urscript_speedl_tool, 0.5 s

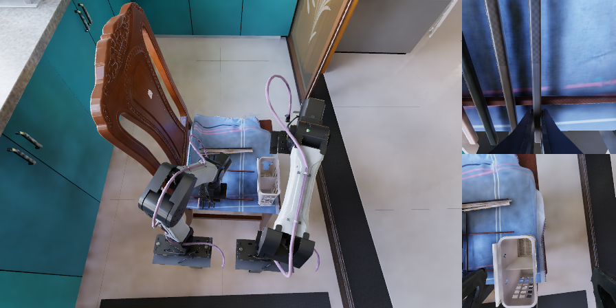R 189 659 411, 4 89 46, 100 0 -8, 90. L -69 951 332, 0 100 -10, 100 -1 -5, 5. Camera 970, 0 87 50, 100 0 0

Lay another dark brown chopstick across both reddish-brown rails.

speedl(in_tool([0.000, 0.000, 0.000, 0.00, 0.00, 0.00]), a=5) # right
rq_move(0) # right
speedl(in_tool([-0.001, 0.002, 0.000, 0.00, 0.00, 0.00]), a=5) # left
rq_move(255) # left
